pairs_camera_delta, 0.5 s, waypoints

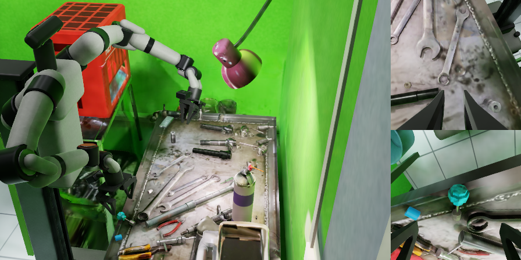R -243 243 1487, 16 88 45, 49 -47 74, 89. L -39 -37 1799, -29 96 -1, -87 -26 41, 21. Camera 1077, 0 -84 -54

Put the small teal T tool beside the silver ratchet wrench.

R: position x=-1 y=+17 z=+11 rotation rx=-0.1 ry=+0.6 rz=+0.0 grip=-43 | L: position x=+0 y=+0 z=+0 grip=+1
